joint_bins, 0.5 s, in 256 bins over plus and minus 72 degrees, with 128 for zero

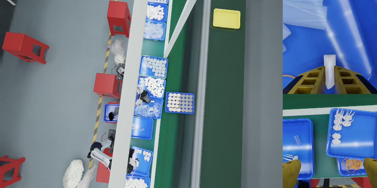R joints -12 77 98 -83 -6 -10, 277 -447 305, 49 -1 -87, -2 -100 0, 94. L joints -42 124 91 -52 14 72, 290 88 16, -10 -23 -97, -91 41 0, 11. Camera 303 -4 1453, -1 11 -99, 99 12 0

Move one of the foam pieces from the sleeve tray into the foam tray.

128 128 128 128 128 128 255 127 122 140 110 128 127 26
